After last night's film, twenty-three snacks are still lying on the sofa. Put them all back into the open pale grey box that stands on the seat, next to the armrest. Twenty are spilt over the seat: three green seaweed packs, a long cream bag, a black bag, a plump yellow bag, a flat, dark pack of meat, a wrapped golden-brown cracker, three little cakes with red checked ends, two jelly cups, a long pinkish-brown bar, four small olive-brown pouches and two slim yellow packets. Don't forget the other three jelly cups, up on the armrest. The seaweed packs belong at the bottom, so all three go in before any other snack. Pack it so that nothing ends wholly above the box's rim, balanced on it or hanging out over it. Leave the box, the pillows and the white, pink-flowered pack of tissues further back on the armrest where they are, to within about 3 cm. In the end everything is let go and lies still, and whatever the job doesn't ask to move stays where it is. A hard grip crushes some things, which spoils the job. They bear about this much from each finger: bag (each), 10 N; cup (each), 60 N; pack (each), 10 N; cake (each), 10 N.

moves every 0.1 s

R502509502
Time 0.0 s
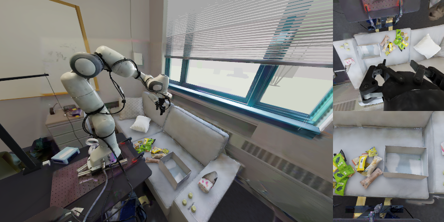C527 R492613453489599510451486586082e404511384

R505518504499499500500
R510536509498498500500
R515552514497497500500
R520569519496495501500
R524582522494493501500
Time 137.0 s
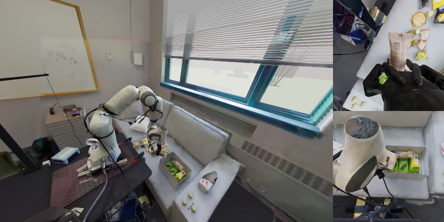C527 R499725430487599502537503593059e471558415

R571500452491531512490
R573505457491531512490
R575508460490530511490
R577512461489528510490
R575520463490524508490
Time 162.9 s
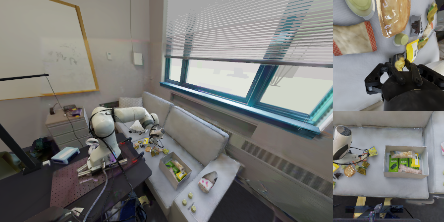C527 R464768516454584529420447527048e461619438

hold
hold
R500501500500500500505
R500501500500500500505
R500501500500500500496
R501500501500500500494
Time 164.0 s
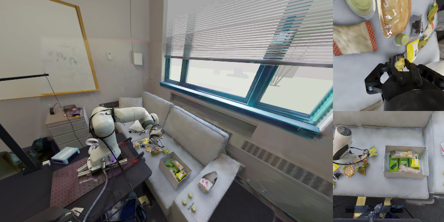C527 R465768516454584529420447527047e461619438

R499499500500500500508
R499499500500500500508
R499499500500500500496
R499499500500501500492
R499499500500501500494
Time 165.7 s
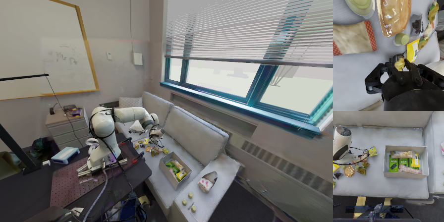C527 R464768516455584529419447527047e461619438

R500499499500500501508
R500499499500500501496
R500499499500500501492
R500499499500500501494
hold
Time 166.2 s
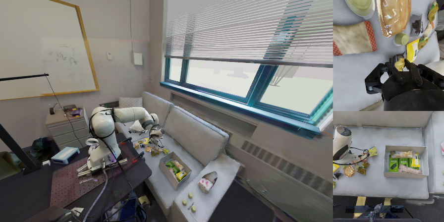C527 R464768516454584530420447527046e461619438

hold
hold
R499500500500500500510
R499500500500500500510
R499500501500500500496
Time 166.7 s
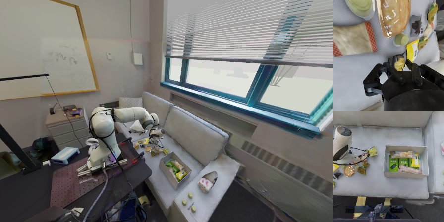C527 R464768515454584529420446527056e461619437

R500499501500500500490
R500499501500500500491
hold
hold
hold
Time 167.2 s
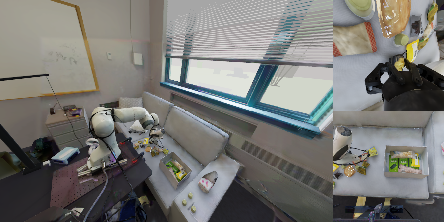C527 R464768516454584529420446527046e461619437

hold
R500500501500500500505
R500499501500500500505
R500500500500500499496
R500500500500500499494
hold
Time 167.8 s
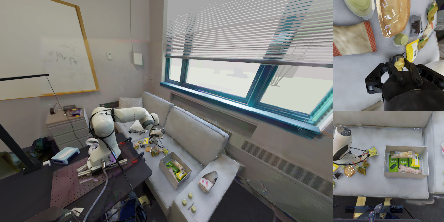C527 R464768516454584530420446527044e461619437

hold
hold
hold
R501500500500500499505
R501500500500500499505
R501500500500500499496
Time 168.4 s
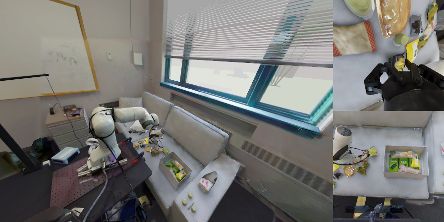C527 R464768516454584530420447527050e461619437

R500500500500500500495
hold
hold
hold
hold
R501500499500500500508
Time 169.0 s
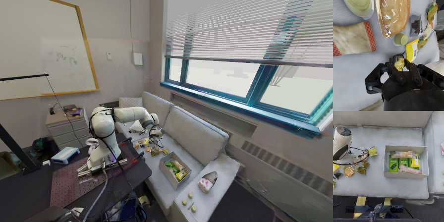C527 R464768516454584530420447527046e461619438

R501500499500500500508
R501500499500500500496
R501501499500500500491
R501501499500500500494
hold
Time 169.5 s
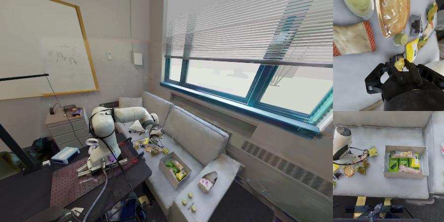C527 R464768516454584530420447527045e461619438

hold
hold
R501501499500500500505
R500501499500500500505
R500501500500500500496
R500500501500500500495
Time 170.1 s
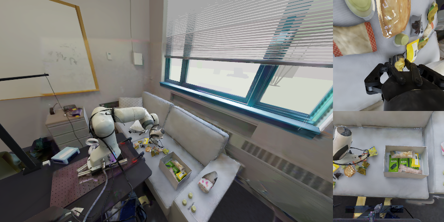C527 R464768516454584530420447527046e461619438

hold
hold
hold
hold
R500500501500500500510
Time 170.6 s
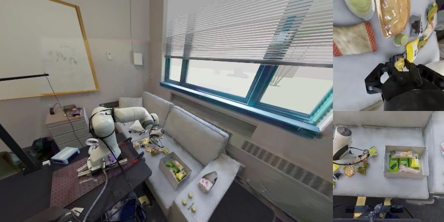C527 R464768516454584530420447527047e461618438

R500500501500500500510
R500500501500500500496
R500500501500500500490
R500500501500500500490
hold
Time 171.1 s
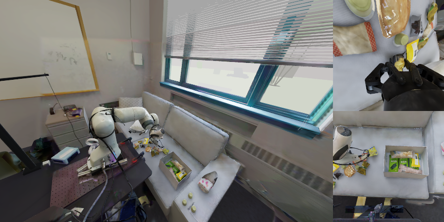C527 R464768516454584530420447527045e461618438

hold
hold
R500501500500500500505
R500501500500500500505
R500501500500500500496
R500500500500500500494
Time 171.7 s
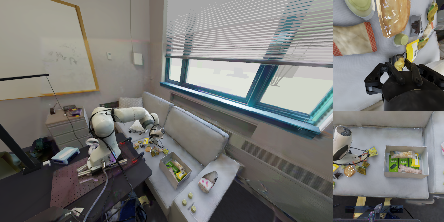C527 R464768516454584530420447527045e461618438

hold
hold
hold
hold
R500501500500500500510
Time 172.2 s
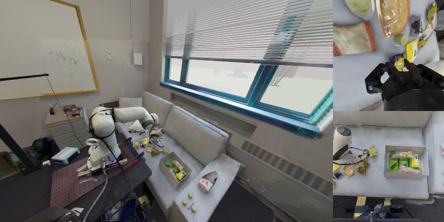C527 R464768516454584529420447527045e461618438

R500501500500500500510
R500501500500500500496
R500501500500500500490
R500501500500500500491
hold
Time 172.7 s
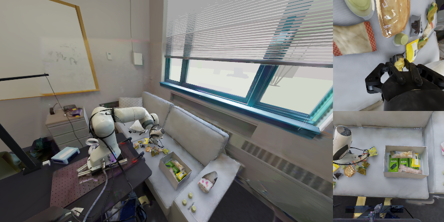C527 R464768516454584530420447527044e461618438

hold
hold
R500501500500500500508
R500501500500500500508
R500501500500500500496
R500500500500500500492
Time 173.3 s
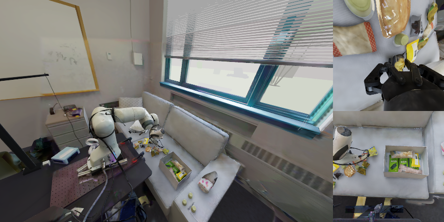C527 R464768516454584529420447527047e461619438

R501500501500500500494
R501500500
hold
hold
R501500500500500500508
R501500500500500500508
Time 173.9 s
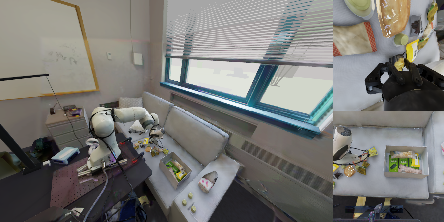C527 R464768516454584530420446527046e461619438

R500500500500500500496
R499500500500500500492
R499500500500500500494
hold
hold
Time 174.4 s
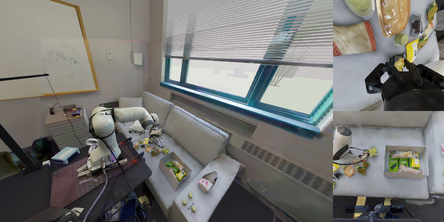C527 R464768516454584530420446527045e461619438

hold
R501493499
R503485498
R505473496
R506462495
R504458493
R502458492
R498467491
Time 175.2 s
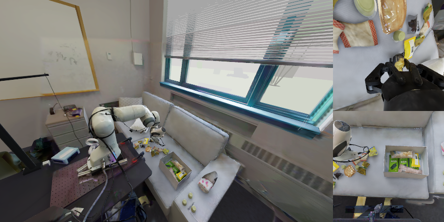C527 R468761516456584530419448527044e464612437

R495476492
R493483493
R493487494
R494489495
R495488496
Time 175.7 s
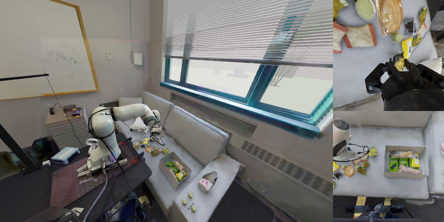C527 R468758515455584529419448527044e465609437

R496489497
R496491498
R496494498
R497498499
R498501500
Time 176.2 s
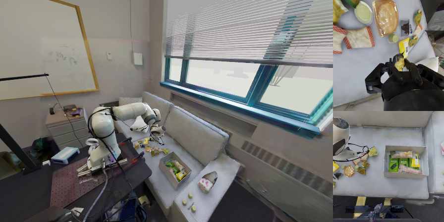C527 R467755514454584529420447527044e466605436

R499503501
R500503502
R501503502
R501503502
R501503502
R501503502
R501503502
R501503502
R501503502
R501503502
R501502502
R501501501
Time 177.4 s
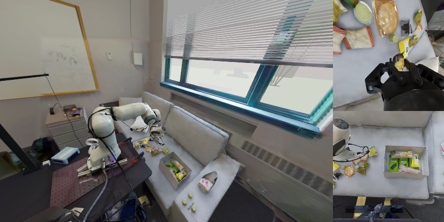C527 R467755514454584530420446528044e466605436

hold
hold
R500493500
R499486500
R500472499
R500460496
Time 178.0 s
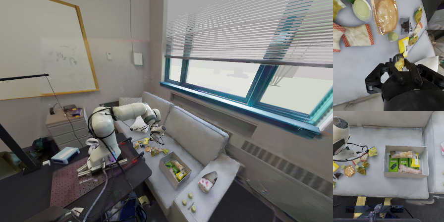C527 R467754516455584531420447527044e467603436

R502443489499501500500
R504431482498502500500
R511423465498505500500
R516420450497508500500
R524430430496511501500
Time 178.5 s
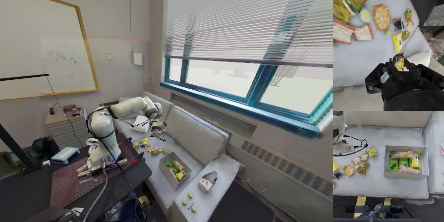C527 R474734513458584534421448531044e471586431

R529442416496512501500
R532459407496513501500
R533473406497513500500
R532482408498514500500
R532487412499515500500
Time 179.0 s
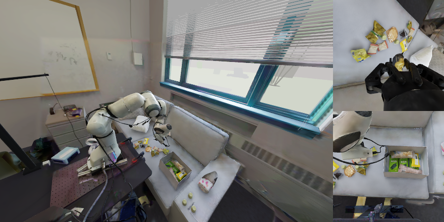C527 R490724483465585539428449547044e477571411

R533488416499515501500
R534488418500515501500
R535487420500515501500
R535488420500514501500
R535488420500513502500
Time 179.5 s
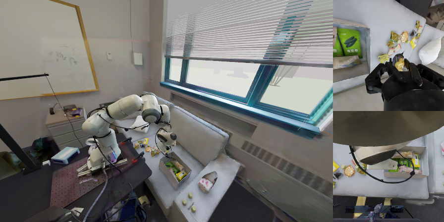C527 R508724454475585546439449561044e481569390

R534489420501511503500
R532495425501510503500
R532502430502508503500
R523521449501505503500
R514539467501503503500
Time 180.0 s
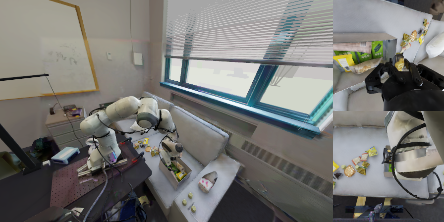C527 R521726427481585549447449568044e481570377

R504552486501501503500
R497559497
R496557500
R498552498
R498544496
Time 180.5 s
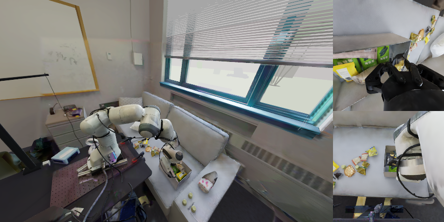C527 R522742426480584551450446568044e483585376

R495543495499497501500
R496533496
R499524495
R499513495
R499507495
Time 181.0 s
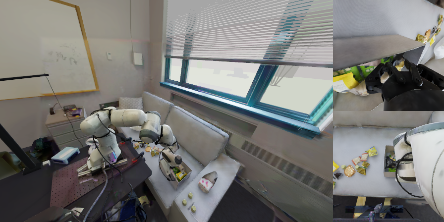C527 R521753426480583552450446568044e484595377

R499502495
R498501494
R497500494
R497500494
R497500495
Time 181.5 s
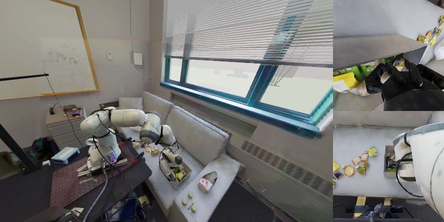C527 R522753426480584551449447567044e484596377

R497499496
R497498498
R498498500
R499498501
R500498501
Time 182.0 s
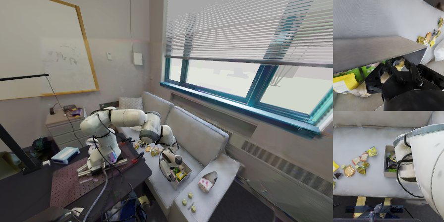C527 R521754425479584550448447567044e484596377

R500498500
hold
hold
hold
hold
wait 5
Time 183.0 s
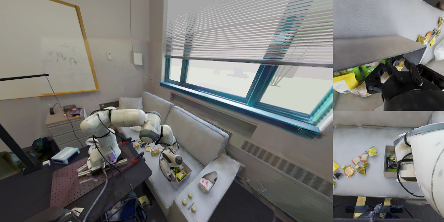C527 R521753425479584550449447567044e484596377

R499499500500500500523
R499499500500500500523
R499492500500500500520
R499485500500500500512
R499472500
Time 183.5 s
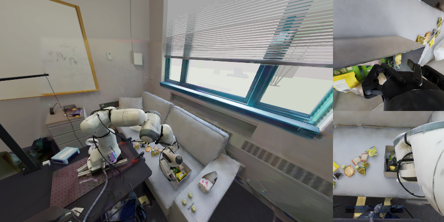C527 R521752425478584550449447567067e484595377

R499461500
R502448508497500499516
R504439515495500498515
R512440534486500496513
R519444550478500494500
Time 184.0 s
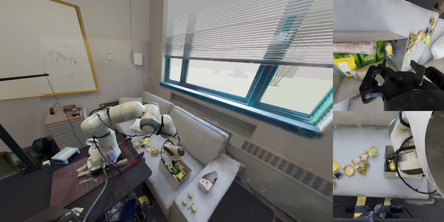C527 R525735429479587544448452570082e482578385

R525452560469499491500
R528459565464498489500
R529466561466498488500
R531472554471499489500
R528481539479499492500
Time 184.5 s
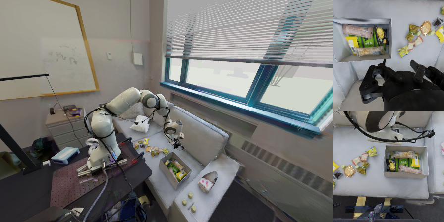C527 R533718455488599506442489581082e470565423

R528489525484500495500
R524497513490500497500
R521504508493500498500
R515510505496500499500
R510514503
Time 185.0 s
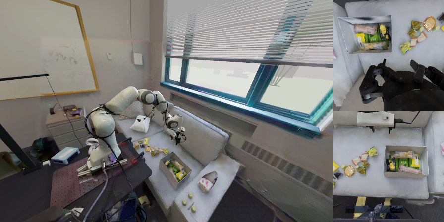C527 R539711460492599494443501582082e464566433

R506515503
R505515502
R504514502
R504512502
R503508502
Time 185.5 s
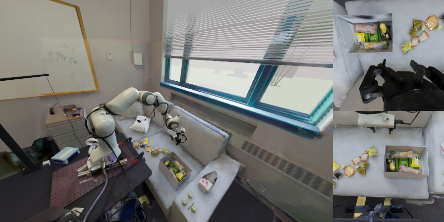C527 R540714460492599493443501582082e465569434

R502504502
hold
R500498500
R499497499
R499497499
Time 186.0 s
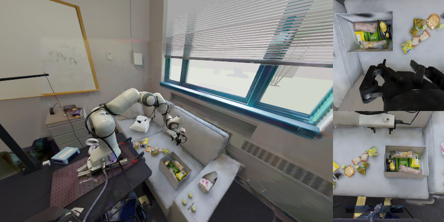C527 R541716461492599492442502582082e465570434

R498498499
R498498499
R498498499
R498498499
R498498499
R498498500
R498498500
R498498500
R498498500
R498499500
R498499500
R498500500
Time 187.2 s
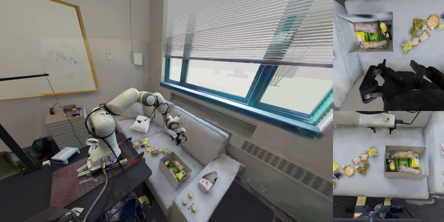C527 R541715460492599493443502582082e465570434

hold
hold
hold
hold
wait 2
R494502505501498500500
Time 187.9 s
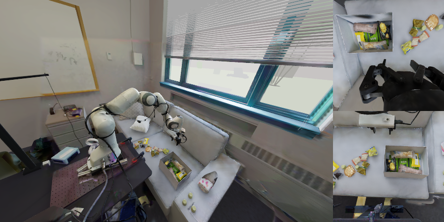C527 R540715461492599493442501582082e465570434

R486505510501497500500
R472510519501493500500
R461514526501490499500
R447518535502484498500
R437521540502480498500
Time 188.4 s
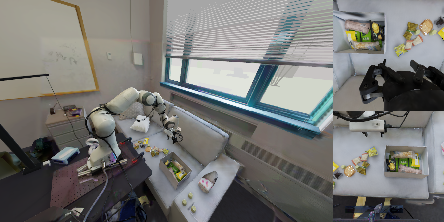C527 R527720470491599494435499576082e462569437

R431522543503476498500
R430522542503474498500
R431522541504472498500
R433522539504470498500
R435524539504470498500
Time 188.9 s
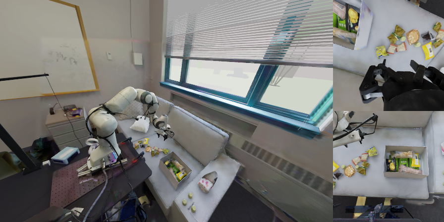C527 R499727489492600496414495550082e454569446

R436526539504469497500
R437529540503470497500
R437532541503471497500
R437533542503473497500
R438534544503474496500
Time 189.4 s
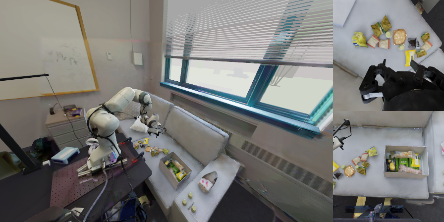C527 R470734505493600498402494516082e444573454

R441536546503477496500
R443537548503480496500e465541524
R452544543503486497500e469549521
R460550538502493497500
R477555528502498497500
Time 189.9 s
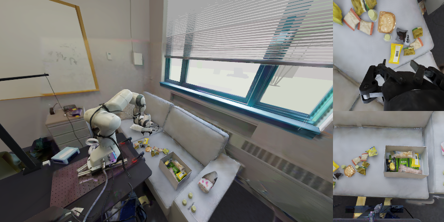C527 R448742519494600498400494495082e432582462

R488557520501500497500
R499551513501501497500
R506543509501501497500
R509531508501501497500
R509522507501501497500
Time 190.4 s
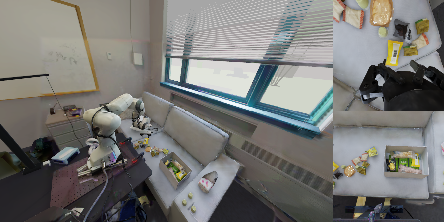C527 R443756523494600499400494495082e429596464

R509515506501501497500
R508512504500501497500
R508511502
R507512501
R506511500
